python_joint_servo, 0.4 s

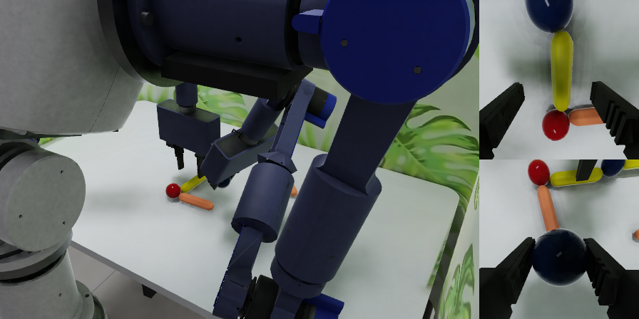R joints -75 104 73 -116 11 98 -58, 342 -31 89, 12 49 -86, 97 -26 -1, 35. L joints 32 104 -37 -77 -21 109 -51, 399 88 50, 0 1 -100, -12 -99 -1, 53. Camera -346 -452 622, 75 41 -52, 48 -88 0
right.servo_j([-1.305, 1.822, 1.273, -2.033, 0.184, 1.718, -1.015])
right.gripper.move(0.035)
left.servo_j([0.553, 1.821, -0.651, -1.338, -0.358, 1.898, -0.891])
left.gripper.move(0.053)

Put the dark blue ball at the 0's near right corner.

right.servo_j([-1.320, 1.823, 1.278, -2.002, 0.174, 1.677, -1.029])
right.gripper.move(0.024)
left.gripper.move(0.054)
